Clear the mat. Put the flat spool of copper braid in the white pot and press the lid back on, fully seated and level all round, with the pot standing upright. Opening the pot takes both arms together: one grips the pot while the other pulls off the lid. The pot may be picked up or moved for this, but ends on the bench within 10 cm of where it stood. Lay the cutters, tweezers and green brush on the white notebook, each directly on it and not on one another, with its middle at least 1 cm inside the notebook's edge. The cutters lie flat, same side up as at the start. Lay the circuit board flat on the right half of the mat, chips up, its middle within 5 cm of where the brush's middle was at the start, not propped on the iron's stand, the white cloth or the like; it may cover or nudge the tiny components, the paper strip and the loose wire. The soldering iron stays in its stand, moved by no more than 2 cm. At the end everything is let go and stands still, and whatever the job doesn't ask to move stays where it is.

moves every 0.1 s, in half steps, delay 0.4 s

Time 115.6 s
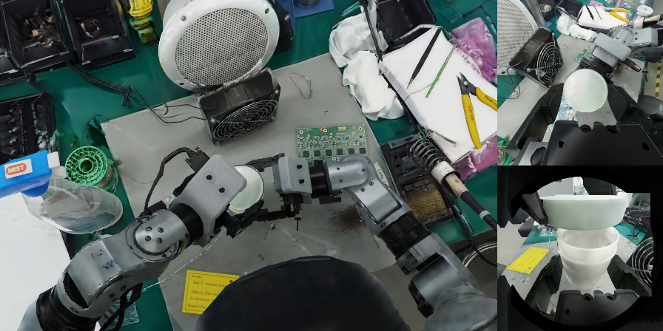C575 R494661282402518488488500599059e563640249 L499644283558562553568498427062e444626231

L502510499
L502510499
L502510499
L502510499
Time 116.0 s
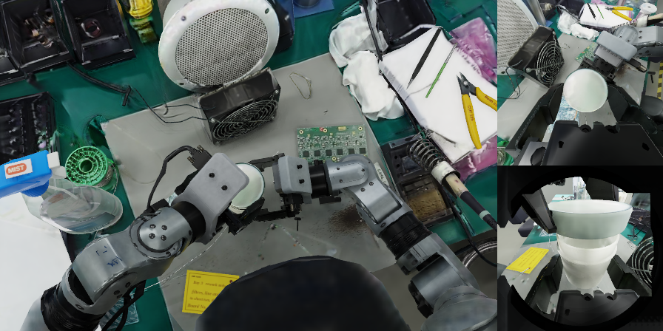C575 R494661282402518488488500599059e563640249 L499646283557562553568499427062e445627232

L502510499
L502508499
L502510499
L503512497
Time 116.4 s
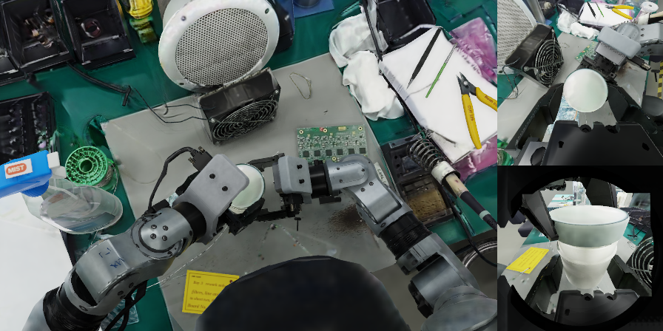C575 R494661282402518488488500599059e563640249 L499647283557562553568499427062e445627231

L503512497
L503512497
L502508499
L501506498
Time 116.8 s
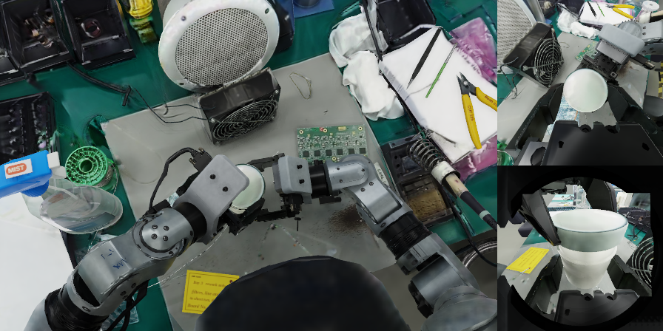C575 R494661282402518488488500599059e563640249 L499648284557562553568499427062e445628230

L501506496
L501506496
L501506496
L501506496
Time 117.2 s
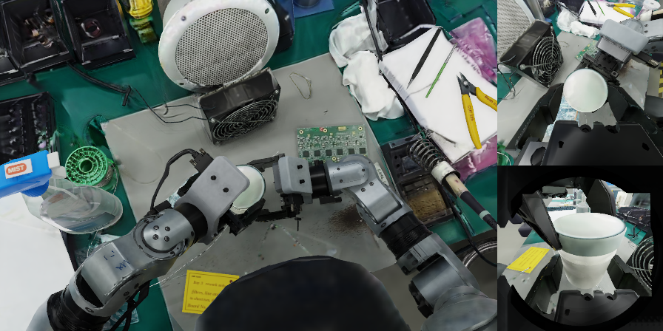C575 R494661282402518488488501599059e563640249 L499649284558562553568499427062e445628230

L501504496
L501504496
L501504496
L501504496
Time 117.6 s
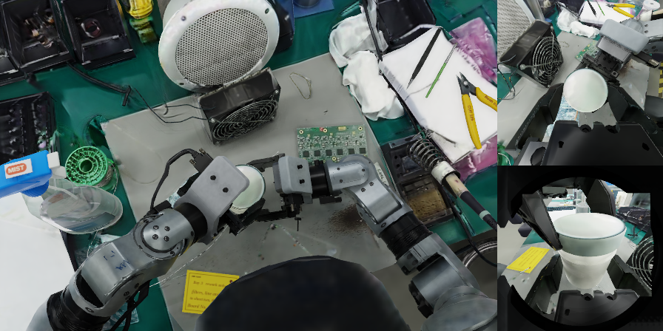C575 R494661282402518488488501599059e563640249 L499649284558562554568500427062e445628230

L501504498
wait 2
R498486499 L501514498
R498476499 L501524498
R498464501 L500532500
R494452500502498507490 L498536499
R490452499504498509490 L495532496
R484452498506496514490 L491530494494498507490
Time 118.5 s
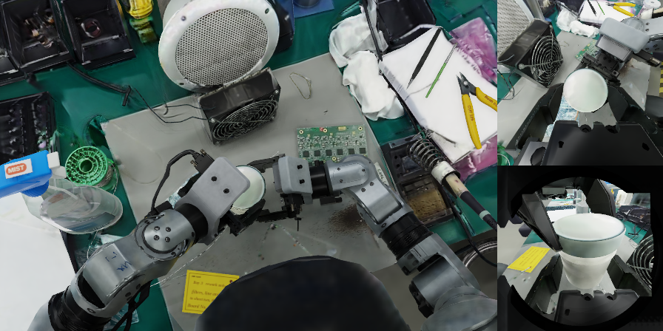C575 R495662282403521489489503599059e564640248 L500650284558561554568500427062e445629229

R482452497507494519490 L488528491492498508490
R482456497507494519490 L488528491492498508490
R482468497507494519524 L488516491492498508490
R482480497508494517524 L488504491492498508490
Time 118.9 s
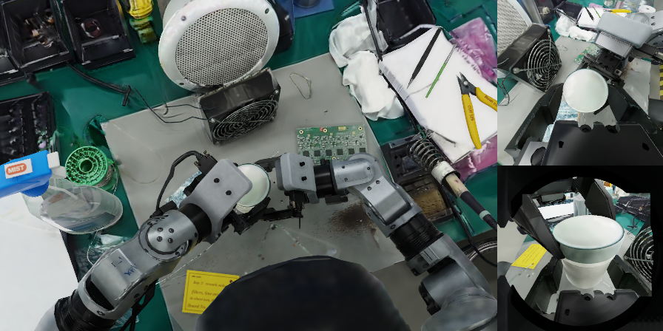C575 R496662282404526490492506599059e565639248 L501650285561557555567500426062e445630228

R489498501506496510519 L489494493493498504490
R499518504 L494482498
R503530503 L498476499
R538498506498504493500 L490444499
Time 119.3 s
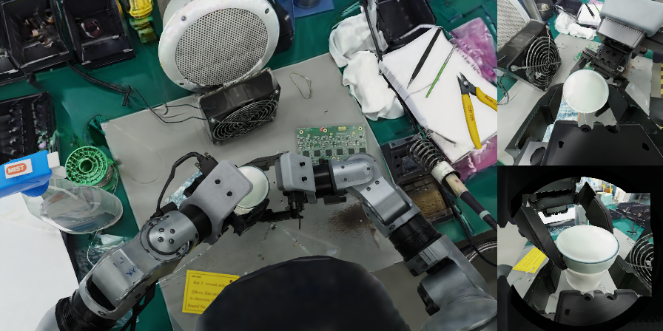C575 R494658282402519488488502599078e565640248 L500652284559561553567500426062e445629228

R570466509494504490500 L482410499
R591432510494504490500 L452386493509482496490
R590422512493502494500 L432382482509466496490
R561452510493504494500 L453416483508474494490e462442471
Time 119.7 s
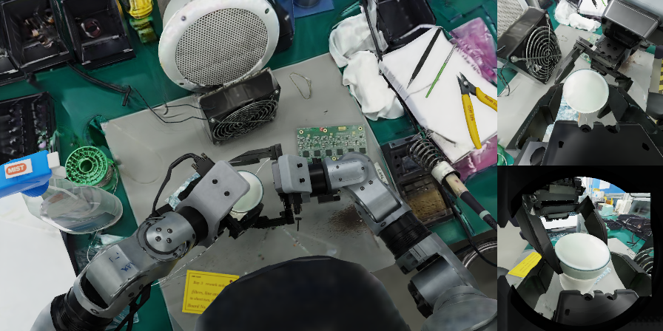C575 R494657282402514487487498599082e565639249 L499651282557565551568498426062e444627229

R533486509493506494500 L485446494506490493490e478462484
R515510506493506494500 L507470504506498491490
R514520508494506492500 L506480508506498493490
R514520508494506490500 L502486509505498495490
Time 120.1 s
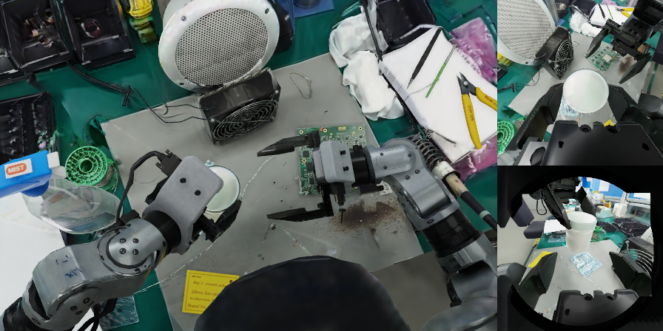C575 R507643283402515486486497599082e573635248 L488636279547565560577503437062e440621229

R514522508492506490500 L502486509505498495490
R511520507494506492500 L500488508505498497490
R507512506497504495500 L498490506
R505508504 L499494504
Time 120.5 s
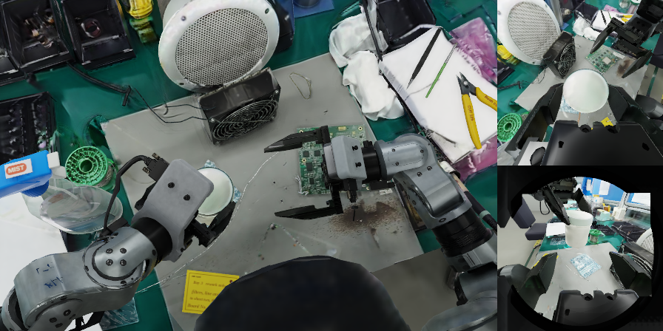C575 R507642283402514486486497599082e575634247 L489633279549563560577501436062e438617227

R501504502 L499496504
hold
hold
hold
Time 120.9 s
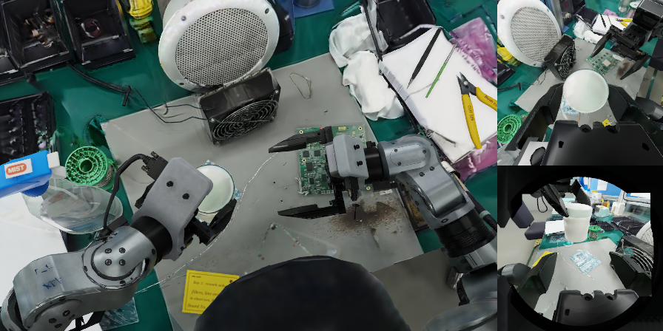C575 R509644283402517488488501599082e575634247 L489632280549561561578501437062e438617227

hold
L495502511501494498490e502504501
L483508539504476493490e506514502
L463520575506452485490e514530502
L438542599509430484490e522546502
L414562603509414488490e529554500
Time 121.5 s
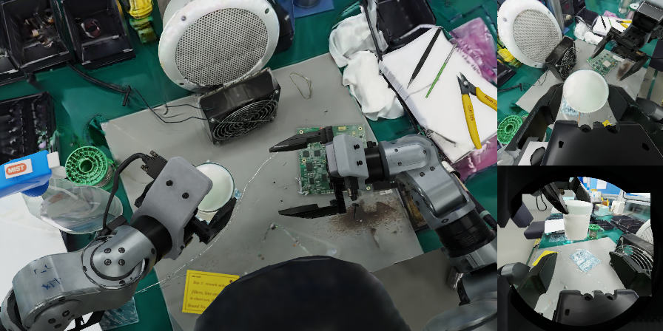C575 R509644283402518488488501599082e575634247 L489632280549561562578501437062e439618227

L399580589507408496490e534556497
L396588561505410504490e537554493
L409584531504422509490e536548491
L429568510505438514490e530538489
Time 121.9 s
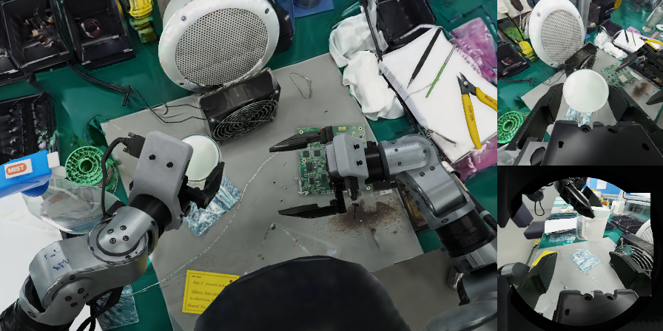C575 R509644284402518488488501599082e575634247 L480638295529554579595495469062e442624227

L456542501505462512490e519522493
L482520497502482507490e509510496
L497506497501494502490
L505502497
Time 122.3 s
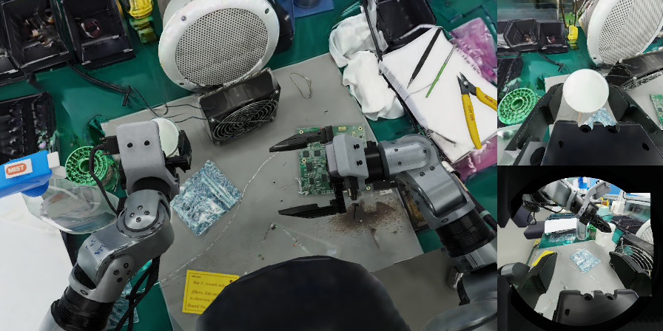C575 R509644284402518488488501599082e575634247 L464652303486553584598498518062e447632227

L505500497
L505502497
L507500498
L504498499
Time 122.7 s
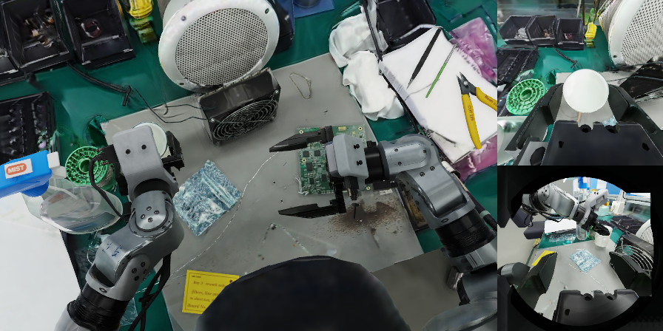C575 R509644284402518488488501599082e575634247 L461655303477551583596500527062e449634226

L504498499
hold
hold
hold
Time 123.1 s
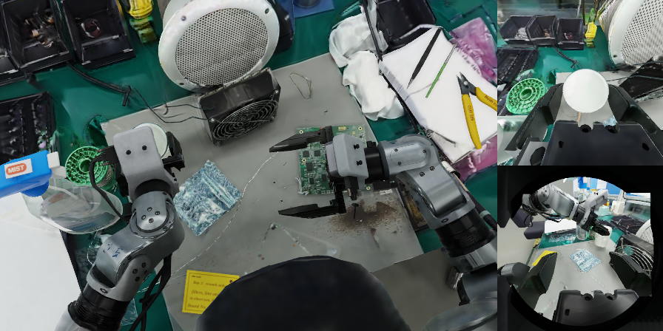C575 R509644283402518488488501599082e575634247 L462655303477551583596500526062e449635226

hold
L500514500
L500526500
L499534502
L499530502
L499528502
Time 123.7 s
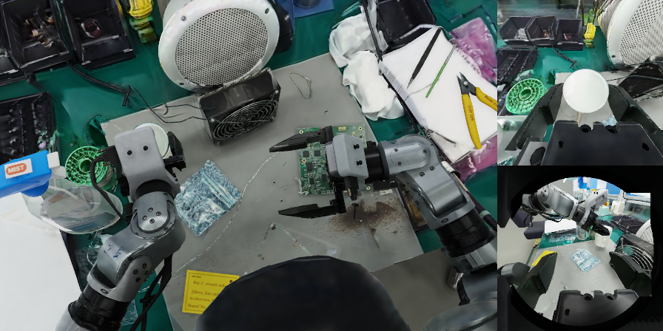C575 R509644283402518488488501599082e575634247 L462655303477551583596501526062e449635226

L498528501
L499530502
L501538498
L500536494
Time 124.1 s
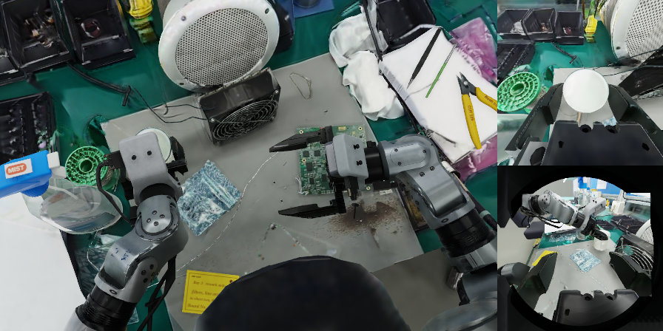C575 R509644283402518488488501599082e575634247 L462661302477551583596501527062e451636225

L503534490491504502490
L501532488489504501490
L502518486487502501490
L502504486487502501490
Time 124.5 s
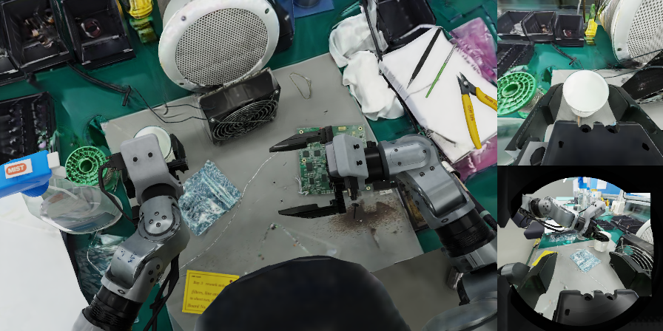C575 R509644283402518488488501599082e575634247 L461661305476546586596498528062e452637224

L502508484487502501518
L501508488490502499518
L500470494494500498515
L498424499
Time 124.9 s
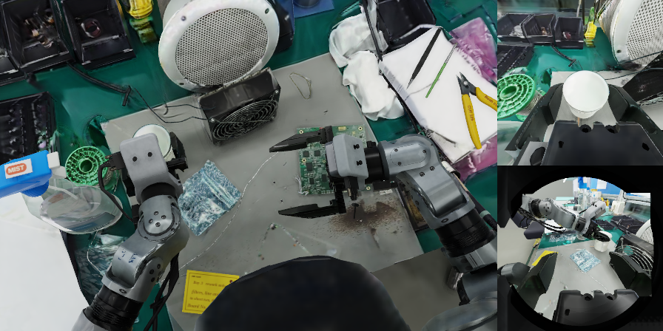C575 R509644283402518488488501599082e575634247 L462661304477547585596500526062e451637224

L514396473
L530396444
L528434452
L517470476
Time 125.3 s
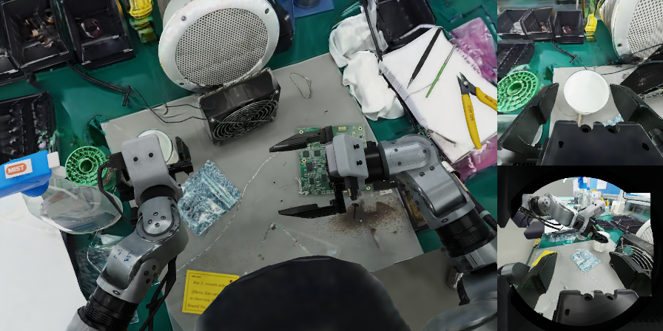C575 R509644283402518488488501599082e575634247 L461657303476550583596502526078e450635225

L502494494
hold
hold
hold
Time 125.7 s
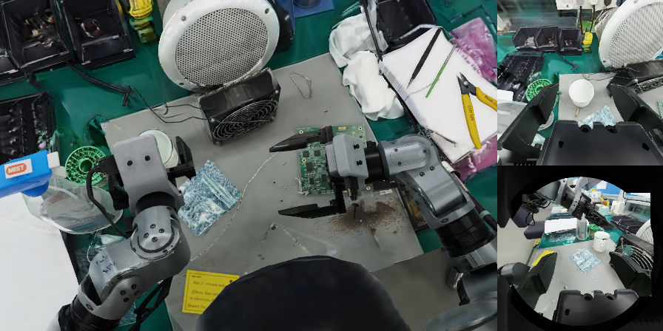C575 R509644283402518488488501599082e575634247 L465644296477550583597501526078e447633226

hold
hold
hold
hold
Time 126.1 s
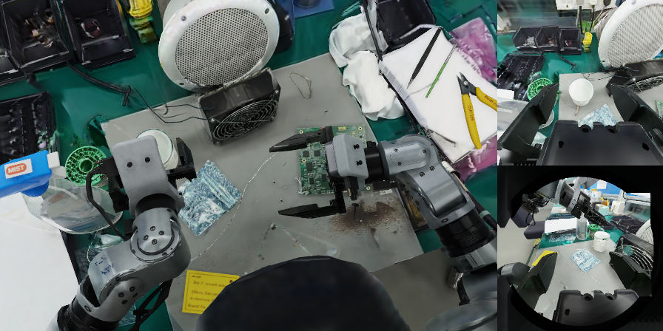C575 R509644283402518488488501599082e575634247 L465644296477551583597501526078e447633226

hold
hold
hold
hold
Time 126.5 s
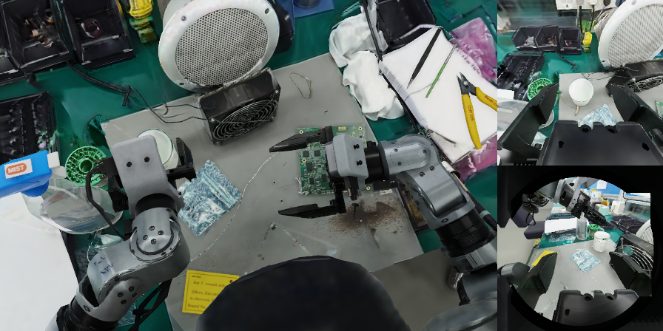C575 R509644283402518488488501599082e575634247 L465643296478551583597501526078e447633226

hold
hold
hold
hold
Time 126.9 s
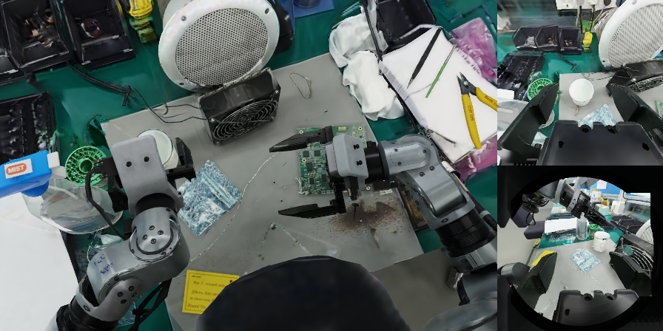C575 R509644283402518488488501599082e575634247 L465643296477551583597501526078e447633226

done
